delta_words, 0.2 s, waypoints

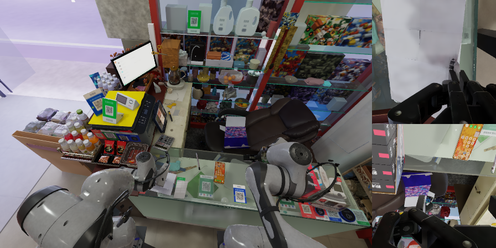R 356 736 399, 1 90 44, -100 -1 3, 89. L -199 1028 382, 0 100 -1, -23 -1 -97, 9. Camera 1117, 1 76 65, 100 -1 0

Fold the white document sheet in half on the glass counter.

L right 1 down 56 near 18 tipaway 1 close 6
